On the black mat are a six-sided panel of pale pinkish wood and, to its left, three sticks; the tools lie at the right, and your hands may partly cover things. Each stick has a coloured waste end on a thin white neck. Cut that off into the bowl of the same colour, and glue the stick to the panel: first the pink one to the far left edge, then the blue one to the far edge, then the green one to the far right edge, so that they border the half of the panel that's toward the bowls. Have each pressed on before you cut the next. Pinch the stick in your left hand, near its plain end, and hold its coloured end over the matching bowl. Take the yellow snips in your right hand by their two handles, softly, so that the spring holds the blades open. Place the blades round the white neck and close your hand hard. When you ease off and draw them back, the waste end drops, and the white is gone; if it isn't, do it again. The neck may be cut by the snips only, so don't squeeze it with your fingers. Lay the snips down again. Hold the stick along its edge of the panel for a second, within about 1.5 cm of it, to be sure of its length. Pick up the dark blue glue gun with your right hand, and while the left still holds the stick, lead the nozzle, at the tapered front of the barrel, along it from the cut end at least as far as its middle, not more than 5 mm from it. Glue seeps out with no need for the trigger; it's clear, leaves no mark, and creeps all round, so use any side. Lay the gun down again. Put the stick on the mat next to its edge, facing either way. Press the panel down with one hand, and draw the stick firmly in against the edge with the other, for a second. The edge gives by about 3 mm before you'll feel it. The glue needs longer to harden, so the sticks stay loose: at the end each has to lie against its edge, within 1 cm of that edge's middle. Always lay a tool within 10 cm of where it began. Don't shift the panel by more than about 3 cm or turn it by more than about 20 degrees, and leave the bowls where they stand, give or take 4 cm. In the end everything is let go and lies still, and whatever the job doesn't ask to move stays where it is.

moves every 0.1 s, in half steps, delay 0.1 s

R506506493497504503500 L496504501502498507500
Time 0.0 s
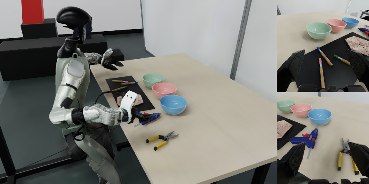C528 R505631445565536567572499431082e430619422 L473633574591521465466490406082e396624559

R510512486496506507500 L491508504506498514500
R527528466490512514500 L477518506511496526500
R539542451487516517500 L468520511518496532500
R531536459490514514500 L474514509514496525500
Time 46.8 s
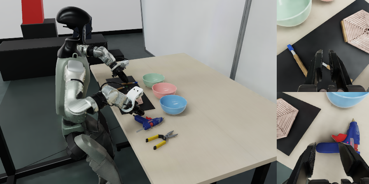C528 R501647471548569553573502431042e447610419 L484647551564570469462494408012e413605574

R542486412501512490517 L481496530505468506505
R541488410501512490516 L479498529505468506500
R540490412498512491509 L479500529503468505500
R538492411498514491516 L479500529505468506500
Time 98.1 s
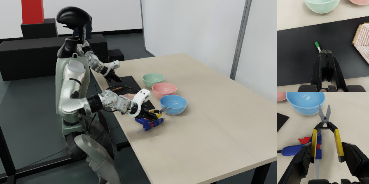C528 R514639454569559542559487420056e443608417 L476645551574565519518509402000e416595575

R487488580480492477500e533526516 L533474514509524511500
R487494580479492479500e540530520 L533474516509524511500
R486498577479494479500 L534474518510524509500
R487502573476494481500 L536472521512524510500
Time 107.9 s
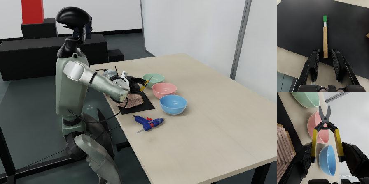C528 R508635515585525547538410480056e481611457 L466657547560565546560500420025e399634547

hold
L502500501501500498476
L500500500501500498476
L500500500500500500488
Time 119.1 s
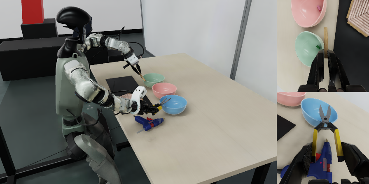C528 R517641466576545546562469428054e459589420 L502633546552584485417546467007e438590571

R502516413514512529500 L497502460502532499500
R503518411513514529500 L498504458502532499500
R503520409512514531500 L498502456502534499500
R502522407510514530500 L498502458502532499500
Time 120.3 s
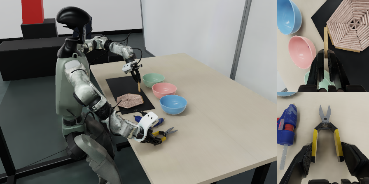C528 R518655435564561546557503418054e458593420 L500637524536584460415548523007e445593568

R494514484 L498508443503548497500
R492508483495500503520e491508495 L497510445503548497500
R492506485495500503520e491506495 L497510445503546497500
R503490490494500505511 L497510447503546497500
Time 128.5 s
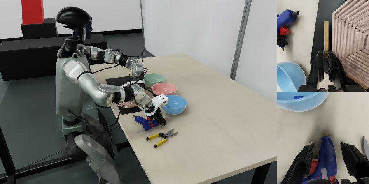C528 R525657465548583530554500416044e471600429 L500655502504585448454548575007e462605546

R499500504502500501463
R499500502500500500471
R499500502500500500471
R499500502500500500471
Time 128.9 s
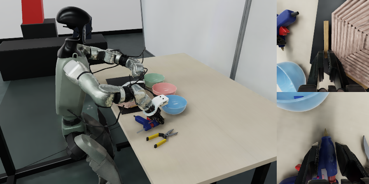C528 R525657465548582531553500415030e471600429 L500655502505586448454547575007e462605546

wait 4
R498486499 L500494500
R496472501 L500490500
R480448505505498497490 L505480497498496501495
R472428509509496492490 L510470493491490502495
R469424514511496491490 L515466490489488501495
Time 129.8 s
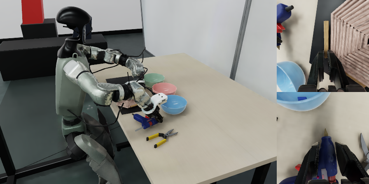C528 R523654465546583530554501416030e470597428 L500655503504586449453547575007e462605547

R458436529518492489490 L518466489485484502495
R448442537521492485490 L520466487480478503495
R449446539522492483490 L520468487479476502495
R461446564528488481490 L525470484476472505495
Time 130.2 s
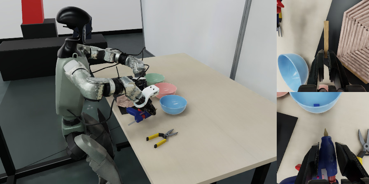C528 R515644466549579537556504417030e462589422 L503650502508582444446551567007e461604548

R469452577531488480490 L528468481471468506495
R487464565528490481490 L535466479469464506495
R501474546522492483490 L535466479467462505495
R508486521512496489490 L537466480467462505495
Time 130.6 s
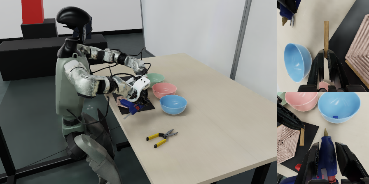C528 R508637477553567552562512422030e459585421 L507646500517574435433557548007e460605550

R506492508504498493490e499516498 L537468481467462505495
R502496501e497512497 L537470481470464504495
R506492502 L532472484474470505495
R510486503 L527476485478476504495
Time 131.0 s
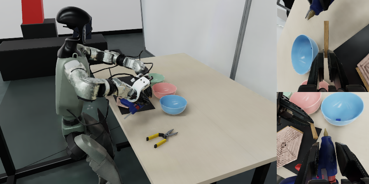C528 R508637479554563556563515424030e459588420 L513642497531563429423561521007e459607550

R504494501 L517482486485486502495
L512484487487486502495
L512486489485486502495
L512484487482482503495
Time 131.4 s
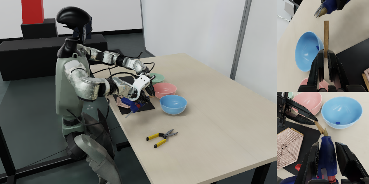C528 R509636480555561557564513424030e459588420 L517640496539558428421561506007e459608550

L514484487483482501495
L510484486483484501495
L512486489483484501495
L505488489487490500495
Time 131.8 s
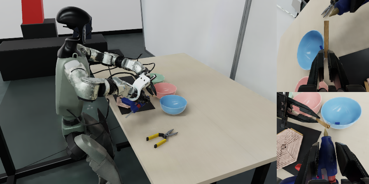C528 R510635480555561556564513424030e459588420 L520639495547552428420559490007e458610550

L503488490492496500495
L498490491
L500492494
L500492494
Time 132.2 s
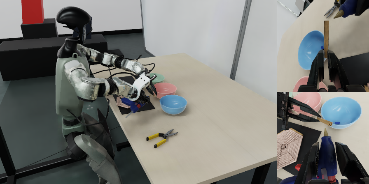C528 R510636480555561556564513424030e459588420 L520638494549550428420558486007e458610550

L500492494
L500494494
L499496496
L499496496
hold
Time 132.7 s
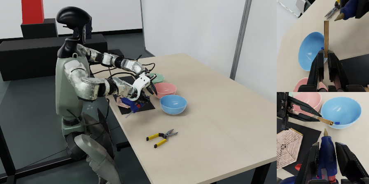C528 R510636480555561556564513424030e459588420 L520638494549549428420558485007e458610550

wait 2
R504502499
R509502498
R513502500
R515498500
R508498500
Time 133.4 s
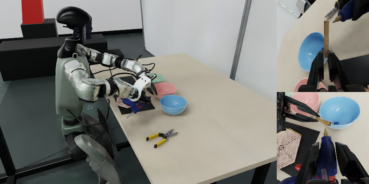C528 R511636479556562556563512423030e459589421 L520637494549548427420558485007e458610550

R504500501
hold
R499498504
R500500508
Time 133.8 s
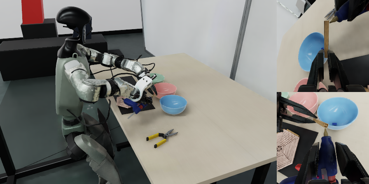C528 R512636479556562555563512423030e460590421 L520637493549548427420558485007e458610550

R500502513
R502506513
R503508511
R504508509
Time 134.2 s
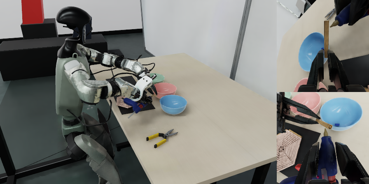C528 R512637481555561557564514424030e461592421 L520637493549548427420558485007e458610550

R504508507
R504506507
R505506510
R505506510e507524504
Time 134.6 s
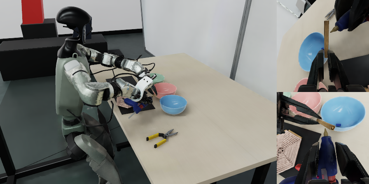C528 R513638482555561557564514424030e462594422 L520637494549548427420558485007e458610550

R505508510
R508504509
R508502507
R507502510
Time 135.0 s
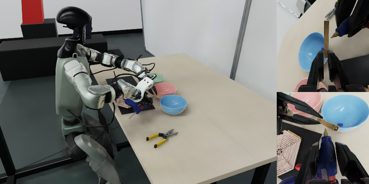C528 R513640484554562557564514424030e463598423 L520637493549548427420558485007e458610550

R505504510
R504508509
R504506509
R504504507
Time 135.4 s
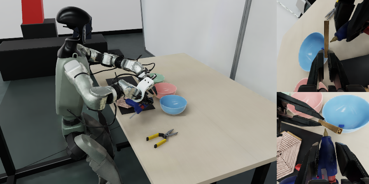C528 R514641486555562557563514424030e464600424 L520637493549548427420558485007e458610550

R503500505
hold
R501496502
R501496502
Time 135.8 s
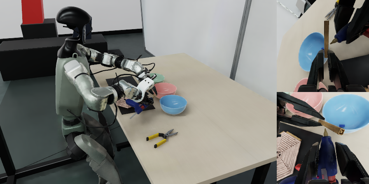C528 R514641486555562556563513424030e465601424 L520637493549548427420558485007e458610550

R501496502
hold
hold
hold
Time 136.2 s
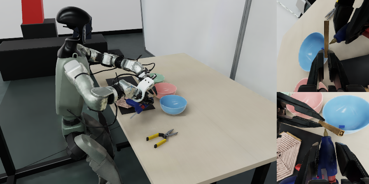C528 R514641487555562556563513424030e465600424 L520637493549548427420558485007e458610550

hold
R488498497
R479498492
R488492463496502505490
R505484439492504506490
R509486448494504507490
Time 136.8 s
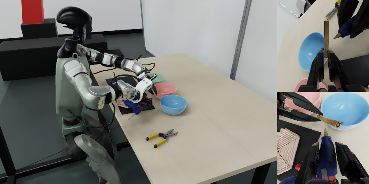C528 R513641482556564553563510423030e463598423 L520637493549548427420558485007e458610550

R518494451490506512490
R532496447487508517490
R535498445483508514490
R535520445480510519490 L496504501506506500494
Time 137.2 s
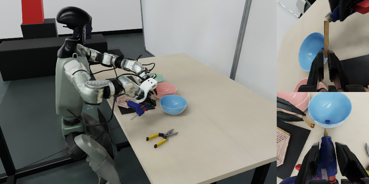C528 R518638474554570547560507420030e463593422 L520637493549548427420558485007e458610550

R537540446477512522490 L491506504511512499494
R529534456482510518490 L491506504511510499494
R518554459483510514490 L481516507517518499494
R511570476486506513490e518542518 L473520513523524498494
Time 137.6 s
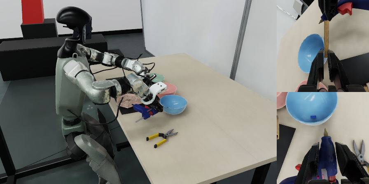C528 R523643467549579536555504416030e468595426 L519637493545551426419558492007e458609550

R512562489490504507490e517542520 L475518514521522498494
R510544488493504504490 L473524515526524497494
R508528486 L466528515530530496494
R504526495 L462530516535536495494
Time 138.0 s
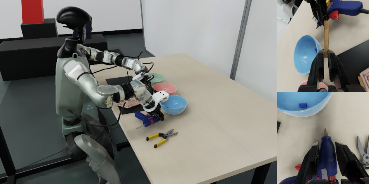C528 R525652466547583530553501415030e470601428 L514640494534560427420559511007e459608551

R500526494 L461534520534536497494
R499520498 L461536520534536497494
R498516499 L463538520534536497494
R498510499 L477528516523524498494
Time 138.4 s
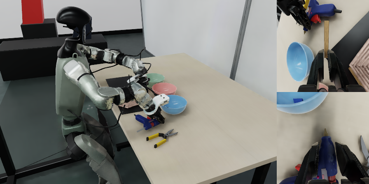C528 R525656465547583530552501415030e470603429 L508644496522570433426557536007e459605551

R498506499502498501519 L481528515521520498494
R498504499502498501519 L482528511521520498494
R497502497501500502516 L480528511521522498494
R495504496 L487522509515516500494
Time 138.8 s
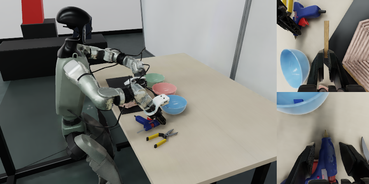C528 R526656466548582531553501415046e470603429 L504648497513579440435552555007e460604549

R495506496 L491520510515514500494
R497504497 L493520510517514499494
L493522510520518497494
L495524511519518499494
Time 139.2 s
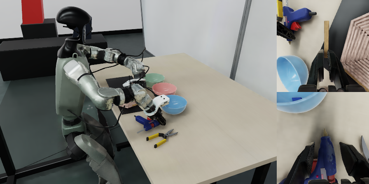C528 R526656465547583530552501415047e470603429 L502650498508584446441548565007e462604547

L495522511519518499494
L498520514519516499494
L499516512515510500494
L499512510508504500494
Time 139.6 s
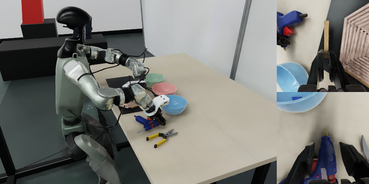C528 R525657465547583530552501415047e470603429 L501652498504588452448543574007e463603544

L501508511
L501506511
L501506511
L500506508
